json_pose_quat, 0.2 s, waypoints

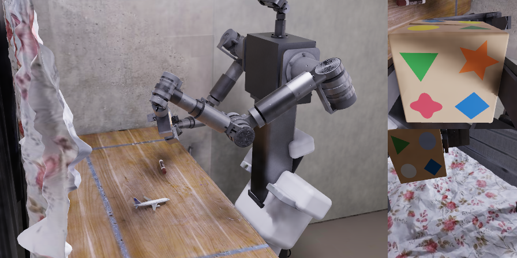R 524 33 313, 43 74 52, 7 -60 79, 80. L 546 144 347, -29 -83 -48, 1 -51 86, 49. Camera 983 1680 891, -32 -88 -34, -94 34 0
{"right": {"position": [0.524, 0.033, 0.313], "rotation": [0.067, 0.214, 0.440, 0.870], "gripper": 0.080}, "left": {"position": [0.546, 0.144, 0.347], "rotation": [0.492, 0.859, -0.066, -0.129], "gripper": 0.049}}

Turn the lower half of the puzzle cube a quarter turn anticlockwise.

{"right": {"position": [0.511, 0.072, 0.314], "rotation": [0.067, 0.134, 0.484, 0.862]}, "left": {"position": [0.546, 0.143, 0.347], "gripper": 0.006}}
